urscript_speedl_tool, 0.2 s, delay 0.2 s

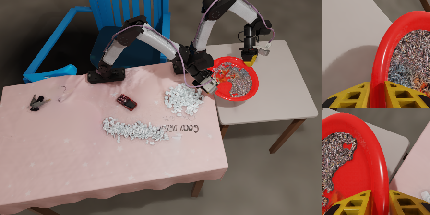R 233 1072 754, 65 74 -20, -69 46 -56, 17. L 440 1077 909, 8 72 -69, -63 -50 -60, 14. Camera 1239, -1 85 52, 100 1 0

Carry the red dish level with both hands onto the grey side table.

speedl(in_tool([-0.042, -0.095, 0.092, 0.15, -0.12, -0.19]), a=5) # right
rq_move(223) # right
speedl(in_tool([-0.025, -0.133, -0.049, 0.15, 0.15, -0.20]), a=5) # left
rq_move(228) # left
